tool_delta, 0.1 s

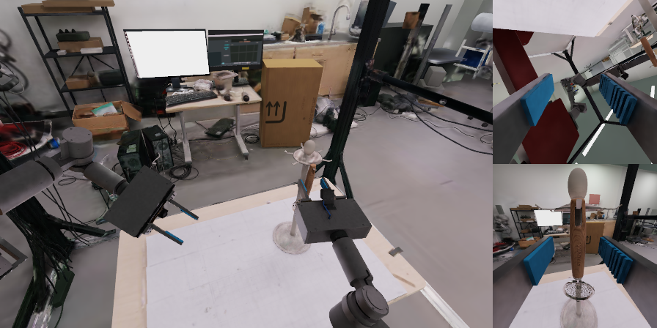R 183 428 473, -12 0 99, 99 1 12, 55. L -138 456 348, 86 39 -33, 50 -46 74, 55. Base. Camera 773, 1 61 80, 100 -1 0

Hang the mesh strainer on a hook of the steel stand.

R499499449500501499499 L500500500500500500499 B500500500
